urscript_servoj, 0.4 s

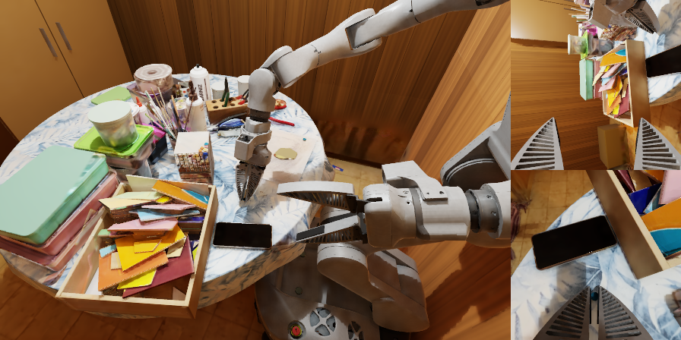R joints -21 -29 -69 -89 14 -54 46, 514 32 38, 8 41 -91, 98 -19 0, 10. L joints 155 77 -10 -167 44 71 13, 367 255 289, 94 0 -33, -33 2 -94, 118. Camera 373 533 668, 15 -69 -70, -98 -21 0
servoj([-0.3607, -0.5020, -1.2004, -1.5541, 0.2515, -0.9421, 0.8003]) # right
rq_move(233) # right
servoj([2.6997, 1.3405, -0.1662, -2.9192, 0.7720, 1.2327, 0.2281]) # left
rq_move(3) # left

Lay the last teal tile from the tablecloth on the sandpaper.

servoj([-0.3660, -0.5374, -1.1928, -1.5833, 0.2582, -0.9389, 0.8055]) # right
rq_move(244) # right
